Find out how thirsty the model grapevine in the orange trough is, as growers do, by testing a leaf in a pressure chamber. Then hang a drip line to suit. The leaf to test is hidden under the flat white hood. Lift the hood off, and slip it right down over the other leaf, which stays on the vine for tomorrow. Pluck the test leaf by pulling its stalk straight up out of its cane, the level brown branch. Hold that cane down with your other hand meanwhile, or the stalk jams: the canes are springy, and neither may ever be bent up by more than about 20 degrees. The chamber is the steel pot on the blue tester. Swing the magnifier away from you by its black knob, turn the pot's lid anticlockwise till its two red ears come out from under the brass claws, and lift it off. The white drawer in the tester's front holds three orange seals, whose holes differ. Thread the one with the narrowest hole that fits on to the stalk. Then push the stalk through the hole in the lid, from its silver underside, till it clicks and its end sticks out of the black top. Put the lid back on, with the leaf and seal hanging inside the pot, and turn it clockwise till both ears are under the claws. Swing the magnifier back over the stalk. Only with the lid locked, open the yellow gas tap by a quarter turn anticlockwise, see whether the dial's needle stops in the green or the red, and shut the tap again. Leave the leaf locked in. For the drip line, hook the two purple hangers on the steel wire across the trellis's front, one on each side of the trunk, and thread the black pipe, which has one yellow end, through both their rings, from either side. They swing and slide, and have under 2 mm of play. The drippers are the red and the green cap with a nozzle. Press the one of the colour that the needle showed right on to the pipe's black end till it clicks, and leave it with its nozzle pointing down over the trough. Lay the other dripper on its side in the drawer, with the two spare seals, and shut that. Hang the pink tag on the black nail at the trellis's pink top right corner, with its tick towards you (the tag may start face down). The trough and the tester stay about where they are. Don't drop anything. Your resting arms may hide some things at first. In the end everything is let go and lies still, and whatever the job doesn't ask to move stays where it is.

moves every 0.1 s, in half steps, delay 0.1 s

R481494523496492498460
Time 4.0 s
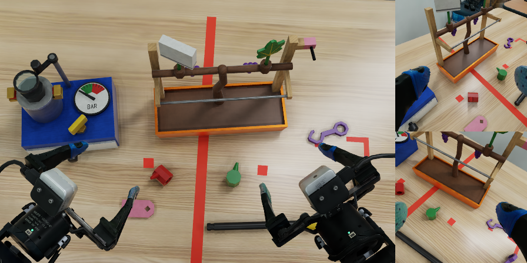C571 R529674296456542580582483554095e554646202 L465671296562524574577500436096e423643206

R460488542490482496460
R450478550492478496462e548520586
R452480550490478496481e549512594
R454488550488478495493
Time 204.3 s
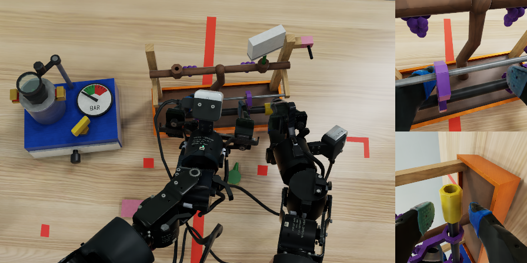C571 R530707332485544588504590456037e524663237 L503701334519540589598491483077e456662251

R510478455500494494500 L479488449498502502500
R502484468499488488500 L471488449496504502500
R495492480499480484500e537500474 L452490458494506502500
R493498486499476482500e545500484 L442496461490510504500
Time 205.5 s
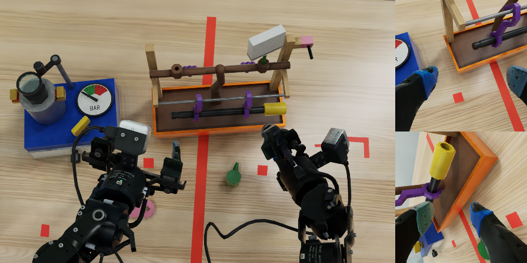C571 R526706319470557577544580458038e535662227 L474695314526554580596497471077e426657233

R489500489497472478500e542494504 L492496496
R489500489497470476500
R486500491497468476500
R488500491497468476500
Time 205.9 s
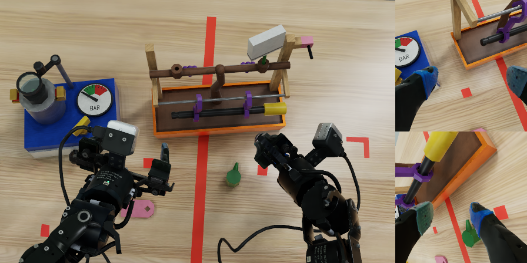C571 R524708315465564568563570466038e542661227 L472695314526554580595497470077e424656232

R488500491497470478500
R490500490497470478500
R490500490497470476500
R490500490497470476500
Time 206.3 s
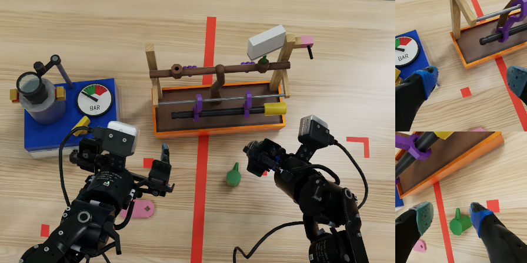C571 R522710312463573557580557480038e547660229 L472695313527554580595497470077e424656231

R488500491497470478500
R488500491497470478500
R488500491497470476500
R488500491497468476500
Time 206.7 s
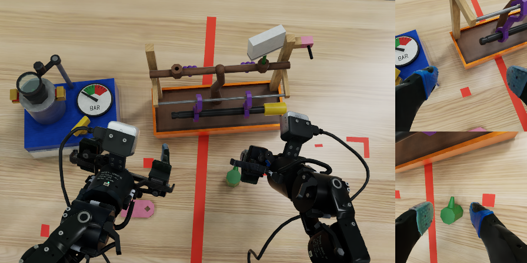C571 R519711309465581547591542497038e550659232 L472695313527554579595497470077e424656231

R490500490495468476500
R490500490495470478500
R488498491497470478500
R485500489497468478500
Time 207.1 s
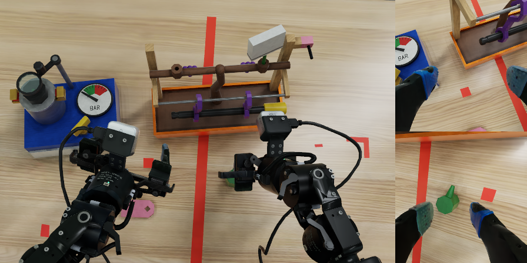C571 R517712306470588536595526515038e552658237 L472695313527554579595497470077e424656231

R484500491497470480500
R490498496499482488500
R492498496499482488500
R492502492497478484500
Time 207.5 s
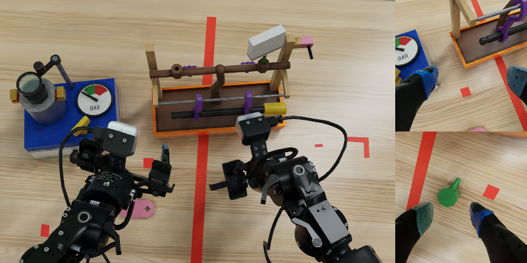C571 R515713303476593529594514531038e553657240 L472695313527555579595497470078e424656231

R492500494497480486500
R494500494497480486500
R492500494497478484500
R488500495497480484500
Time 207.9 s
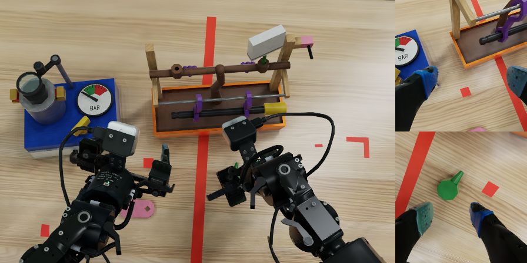C571 R514714301484596524590504544038e552657243 L472695313527555579595497470078e424656231

R492500498498488492500
hold
hold
hold
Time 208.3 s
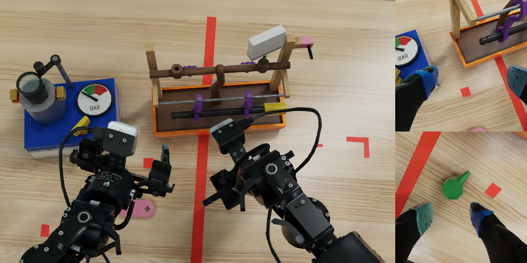C571 R513714300487597522587500550038e552657245 L472695313527555579595497470078e424656231

hold
hold
hold
hold
R496520504
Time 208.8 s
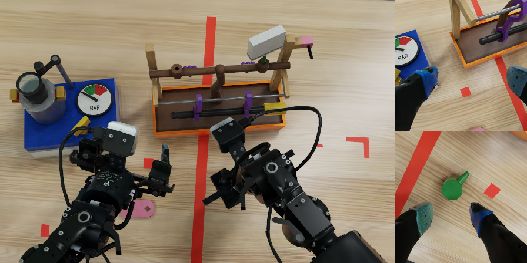C571 R513714301487597522586500550038e551657245 L472695313527555579595497470078e424656231

R492542508
R490544508
R496536508
R498518508502500500462
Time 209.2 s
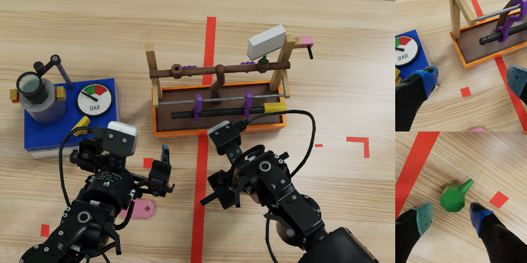C571 R512721302487597521586501550038e549658246 L472695313527555579595497470078e424656231

R500506504502500500462
R498498504502500500476
R498498502502500500476
R498498502502500500476
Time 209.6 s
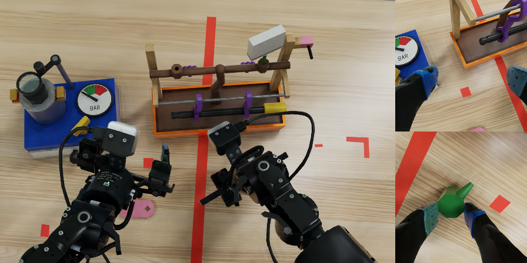C571 R512723302487597521587501550026e548658247 L472695313527555579595497470078e424656231

R500472500 L494496500490492492465
R502446498502502502490 L486492499479486483465
R498446502511506511490 L484484505479482479479
R502460502517512517490 L486482505479482479500
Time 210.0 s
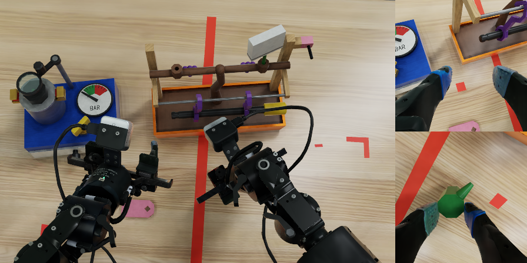C571 R511716303485596524586501551026e550657246 L471694312527560575596486476045e424656231

R496478494519514523490 L492484502477486479500
R496482494523516527490 L496484504479486477500
R498486492523516527490 L500486506479488477500
R498486492523516527490 L504490504479490477500
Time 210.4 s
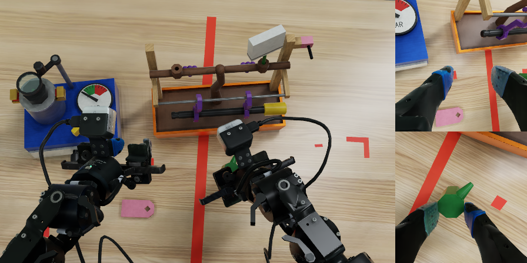C571 R510711302472587540590509543026e554657237 L470693311530570565594468491043e425656232

R498486494521516527490 L510490504479490475500e526514507
R500488492521516525490 L516492503479492475500e532516506
R498488492523516525490 L520492503479494473500
R496488490521516527490 L520494501479494473500
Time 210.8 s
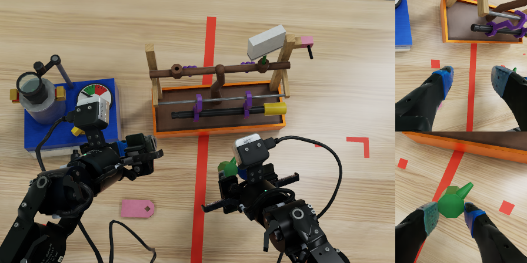C571 R508708302463572558592519535026e555656227 L473691310541573555587450503043e429658233

R498488492521516527490 L520496501479494473500
R500490494521516525490 L520498501479494473500
R500492492519516525490 L520496503479494475500
R498490492521516527490 L520496501477494473500
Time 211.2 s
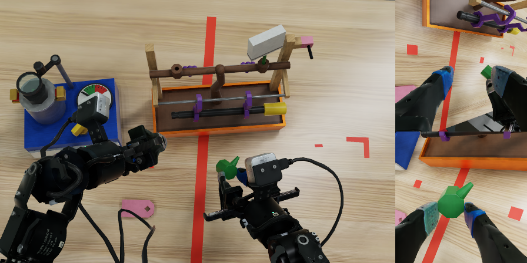C571 R507705301457553573590530531026e553655219 L479691308554572544575435514043e432660236

R500490494521516527490 L522494501477494473500e533510512
R500494492519516525490 L520496501477494473500e535510512
R500492492521516525490 L522494501477494473500
R498492492521516525490 L520498501477494473500
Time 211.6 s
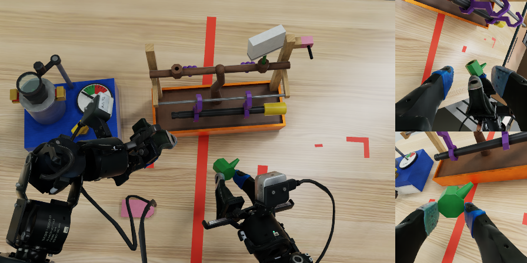C571 R506701301457531585586542528026e549656215 L484689307566567534560425528043e438662238

R498492494521516525490 L532504492481494477500
R498490494521514525490 L537514482483494483500
R500496496513508513490 L527510485489498489500
R498500498506504508490 L521516483494500496500e525504487
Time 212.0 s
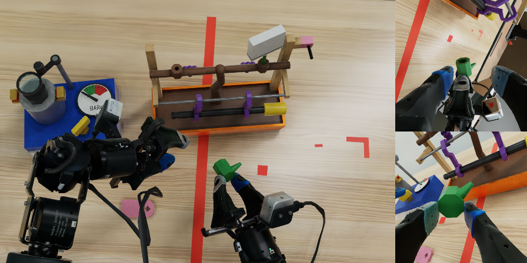C571 R506699299463511592581553526026e544658215 L490689305575559529547421539043e442663238

R498494502508504510490 L523514485e525504485
R498496500506504508490 L527512483
R498498498506504506490 L517512487
R498496500506504506490 L517510487500500498500
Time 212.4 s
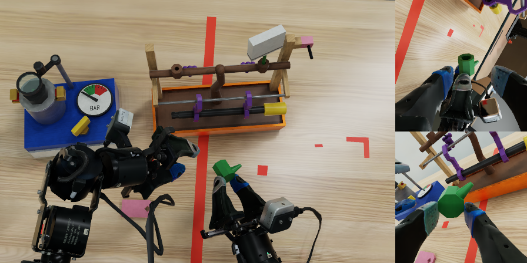C571 R506699299466504594579556526026e542658216 L494692303576559528546421541043e446664235

R498498500504502504490 L513508489
R498496500504502504490 L514506491
R498496500 L514506493
R496496500504502504490 L514506491
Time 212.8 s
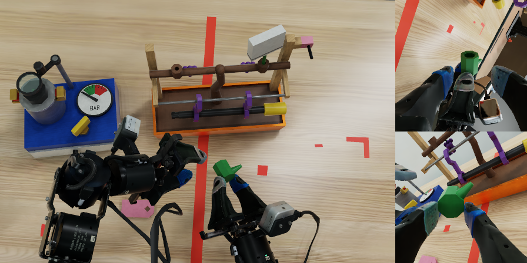C571 R506698299467500595578557527026e541659216 L497693301576558528545421541043e447664234

R500496500504502504490 L510506494
L506504496
Le492500502
Le490500502
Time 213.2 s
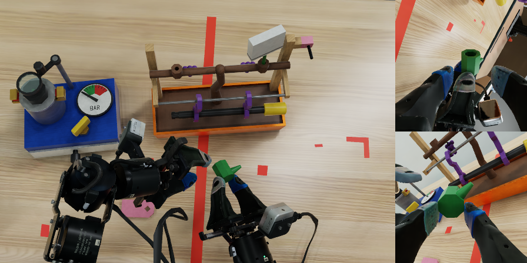C571 R506698299468499595577558527026e540659216 L499694300576558528545421541043e448664233

hold
hold
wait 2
L510506506502500498500
L521512511
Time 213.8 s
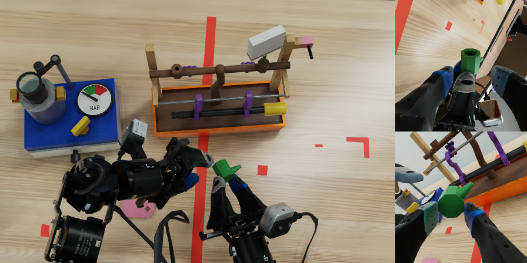C571 R506698299468498595577558527026e540659216 L499694299576558528545421541043e448664233

L524516509
L522508509502502498500
L512504505
L508506506
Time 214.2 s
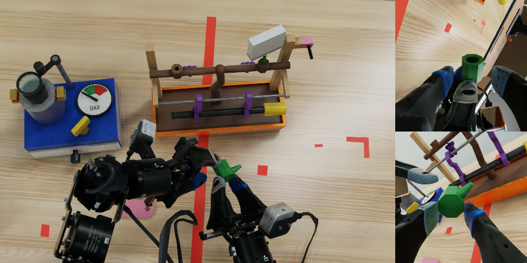C571 R506698299468498595577558527026e540659216 L502697300577557528544420541043e450664234

L512506507
L514508507e497500512
L514508505e495500512
L514508503
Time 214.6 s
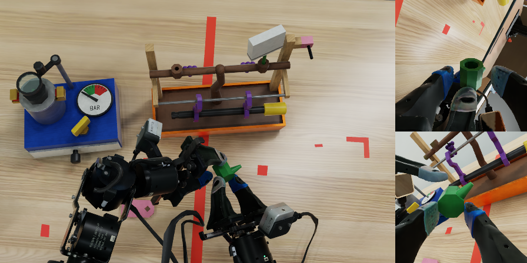C571 R506698299468498595577558527026e540659216 L505698301577557529544420540043e450664235

L506506504
L502500504500500498460
L500500504500500500460
L500500504500500500473
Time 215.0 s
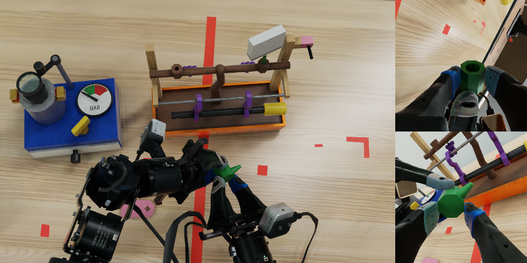C571 R505698299468498595577558527026e540659216 L506699301577557528544420540027e450664236

L500500502500500500475
L500500502500500500475
L500500502500500500475
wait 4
R500500500500500500516
R498500498500500500516
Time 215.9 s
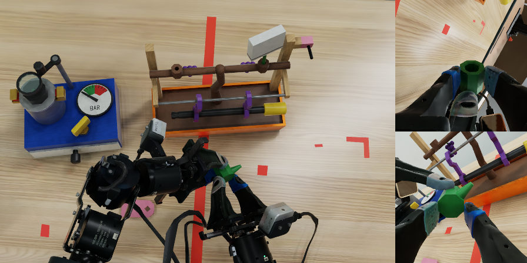C571 R506698299468498595577558527026e540659216 L506699302577557528544420540026e450664236

R500500500500500500513
hold
hold
hold
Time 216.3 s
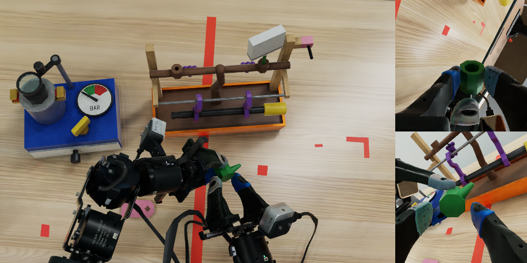C571 R505698299468498595577558527040e540659216 L506699302577557528544420540026e450664237

hold
R511502475500500498500
R520502451500498496500
R522508461503496484500 L492502502509510512490
R521508487509492474500 L484504505515520523490
R520506509512492467500 L483502511519524525490
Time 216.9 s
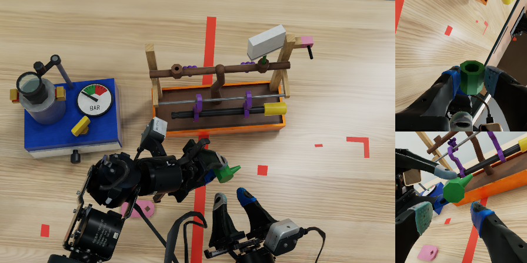C571 R508698293466498594580553530040e543657213 L505700302575560527550421536026e449664238

R521508515514492465500 L485500513519524525490
R519506517514492465500 L484502509519524525490
R519508517512492463500 L484502509519522525490
R519508517512492465500 L484502509519522527490
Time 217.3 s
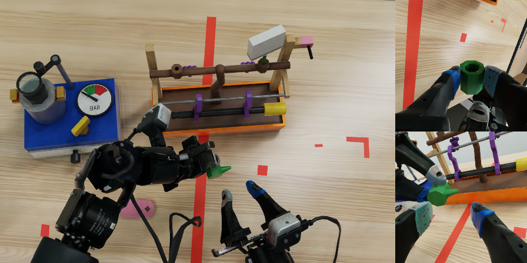C571 R511699295460498591587529539040e546658217 L501701304567570523568429517026e444663243

R519508517512490465500 L487502511519524527490e475490531
R521506521514490463500 L487502511517524525490e477490531
R521506523514492463500 L483502513519524527490
R521506525512492465500 L483504511517522525490
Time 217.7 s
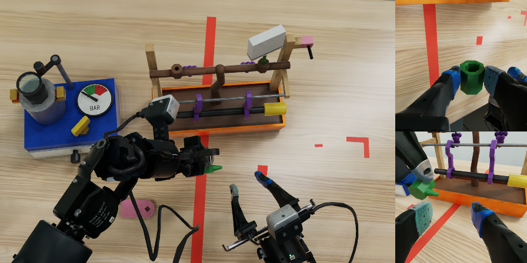C571 R514701299453501588588502547040e550657221 L498702306556579523582443496026e440661249

R521506525512490465500 L485502513517522525490
R523506529512492463500 L485502515517524527490
R523506529512492463500 L483504515517524527490
R521506527514492465500 L481504515517522527490
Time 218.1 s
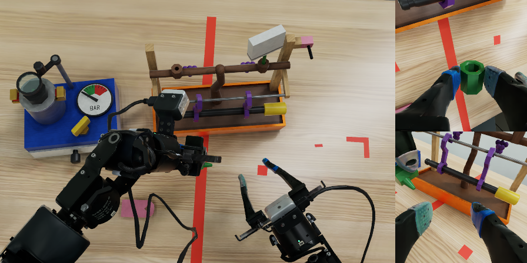C571 R518702304448505585582476551040e553657226 L495703308545586525589461476026e438659254

R523506527514492463500 L481506515517522527490
R521506527512492463500 L483504517517522527490
R523504529512492465500 L483504515517522527490
R523504529512490465500 L483504515517522527490
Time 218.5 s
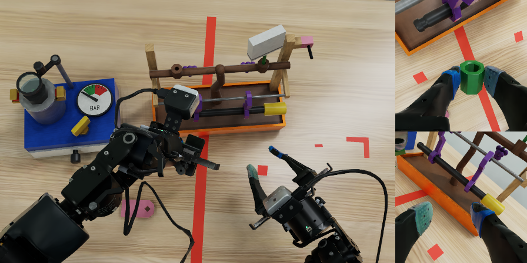C571 R521703309444510583570452553040e556656231 L491704312532590531589482458026e437657258

R525506529514492463500 L481504515517522527490
R526504531514492463500 L481504515517522527490
R521506529512492465500 L481504515515522527490
R523504529514492465500 L483504515515522527490
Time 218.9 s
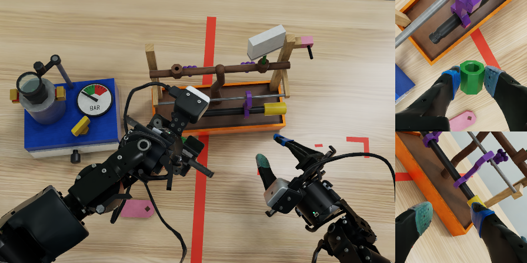C571 R525704315442517580551431552040e558655236 L487705315520590538582505444026e436656261

R523504527514492463500 L481504519517522527490
R525504529512492463500 L481504517517522527490
R525502529512492465500 L481504517517522527490
R526502531514492465500 L483502517517522525490
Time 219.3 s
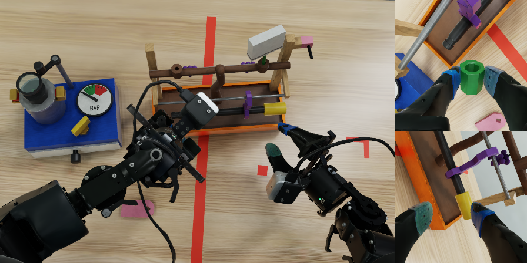C571 R529705320442524578528417547040e560653241 L484705318510588547569528433026e435654264

R525504529514492465500 L481504517517522527490
R523504529514492465500 L481504517517522527490
R523502529514492465500 L483504517517522527490
R515500519507496480500 L481502517517522527490
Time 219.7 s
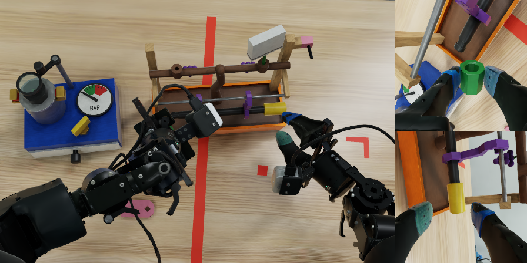C571 R532706325443531576504408540040e560652246 L481706322502582557551548429026e435653265

R508498508502500494500 L483504517517522527490e500504492
R506502500 L481506519517522527490e501508488
R506502500 L481512513515520525490
R504502500 L486510505507512516490
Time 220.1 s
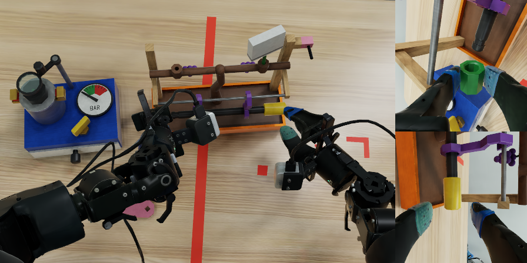C571 R533705327444532576498407538040e560651247 L477705327497573568528566430026e434653265

L490510506507510514490
L495508512511514515490e506510490
L491510512509514516490e507512486
L498508508504506510490
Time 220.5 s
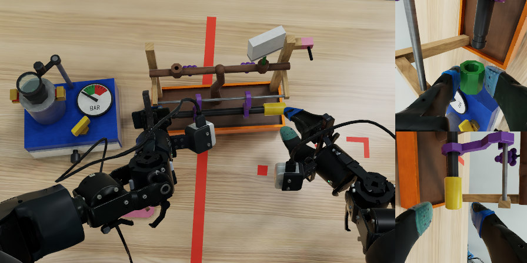C571 R533706327444532576498407538040e560651247 L475707329496568573512573433026e434653265

L506504504502502506490
L512502503502502504490
L510502504
L506504502e512508491
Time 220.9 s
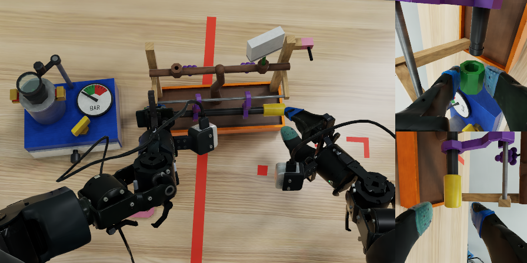C571 R534706327444532576498407538040e560651247 L476708330496566575508575434026e436654264

L502500502e508508492
hold
L500504496
L500504496
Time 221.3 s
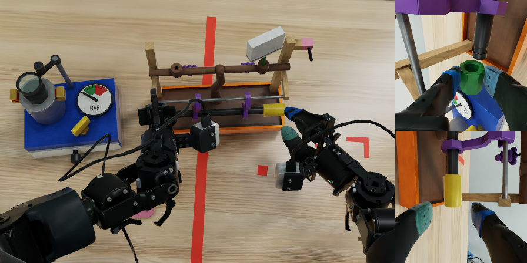C571 R534706327444532576498407538040e560651248 L477707331495565575508576435026e437655263

L500502496
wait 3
R492504508 L502500500500502502490
R485506517500502500500 L504498500
R479504519 L504498500
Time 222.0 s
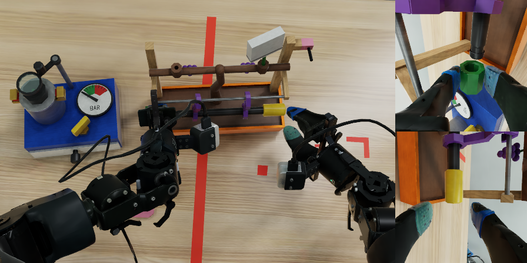C571 R535706328446534577497408538040e560651248 L476707330495566575507575435026e437655263

R475504513502500504500 L506496502
R486504509 L506496502
R488506507 L506498500500502502490
R485504511 L506498498498504502490
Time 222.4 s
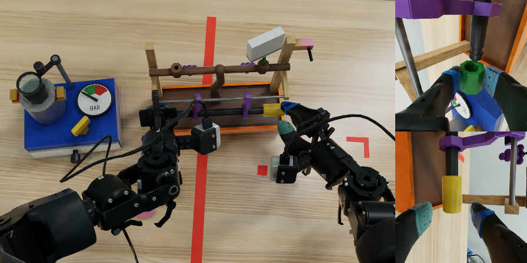C571 R533707330447533578498407537040e557652251 L477707330495566575507575434026e438655263

R483504511 L506498498
R483502511 L506500498500502502490e506506492
R488502505 L504500498e506506492
R490500500500498502460 L504502498
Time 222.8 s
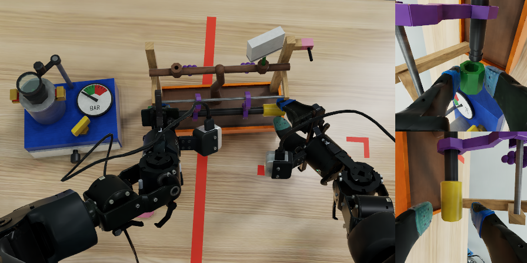C571 R531708333447533578498407537040e555652253 L478707330495566575504575434026e438655263

R492500498498498502460
R492500500500498502475
R494500500500498502479
R492498500500500502479
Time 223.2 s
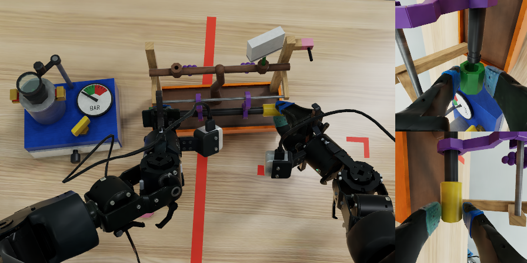C571 R531708333446533578498407537023e554652254 L478707330496566575504575434026e438656262

R494498498500500502479
R496498498
hold
hold
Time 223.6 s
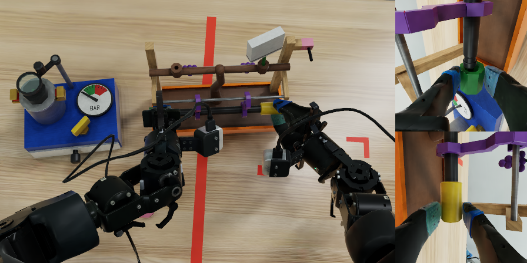C571 R530708333446532578498407537023e554652254 L478707330496566575504575434026e439656262

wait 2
L494494500506500500490
L490490500512498501490
L494494496508500500490
L496498496
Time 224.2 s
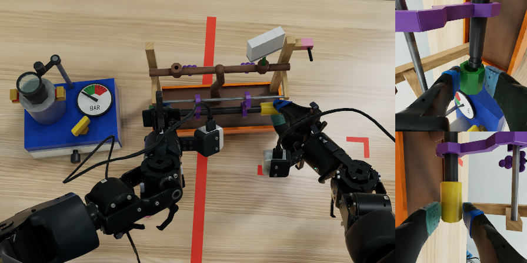C571 R530708333446532578498407537023e554652254 L478706330496563578505578437026e438656262

L498500496
hold
hold
hold
hold
